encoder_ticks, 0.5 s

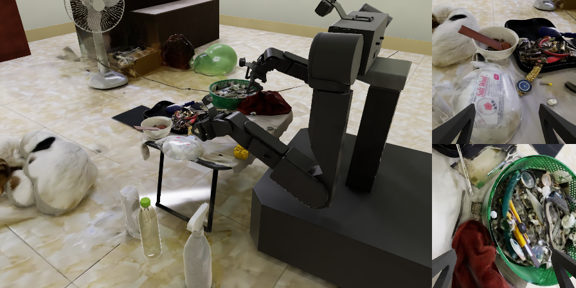R joints -23 34 27 -111 -23 1 82, 451 -223 126, 59 1 -81, 48 -81 34, 99. L joints -3 -8 1 116 14 -6 -47, 422 198 112, 89 -19 -42, -18 -98 6, 68. Camera -177 1059 675, 45 -73 -52, -85 -53 0
1791,2438,2357,782,1789,2064,2982,99,2011,1959,2056,3362,2213,1981,1511,68

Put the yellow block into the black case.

1791,2438,2357,782,1789,2064,2982,99,2026,1718,2022,3345,2526,1726,1395,70
